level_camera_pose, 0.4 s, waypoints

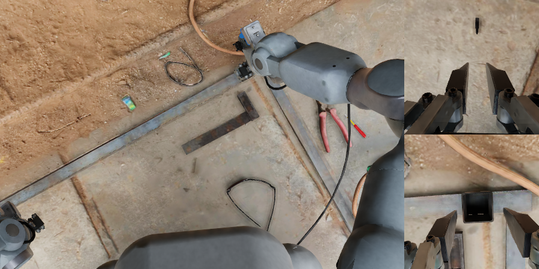R 124 1375 482, -12 97 22, 87 0 49, 53. L -410 1326 51, -9 99 11, 76 -1 65, 18. Camera 1436, 0 98 21, 100 0 0
R531844371488597522587500549053 L398832263491599511576499565018

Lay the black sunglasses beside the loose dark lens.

R531836347486598511564500576030 L398832263491599511576499565019
